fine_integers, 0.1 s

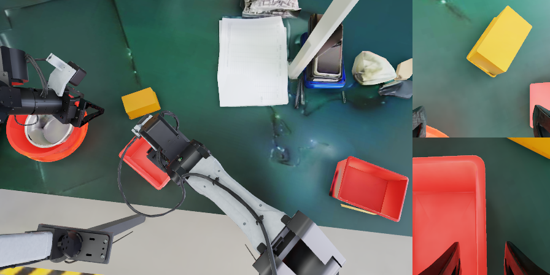R 289 101 61, 23 45 -86, 84 -54 -6, 37. L 369 291 130, 33 -45 -83, -47 -84 27, 84. Camera 176 -39 750, 21 2 -98, 11 -99 0
28948,10076,6054,-24454,-13100,-6128,3662,36871,29120,13002,26216,-5854,6194,8435

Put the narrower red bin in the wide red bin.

28945,10071,6081,-24447,-13080,-6134,3776,37540,26936,12176,24515,-9316,7275,8996
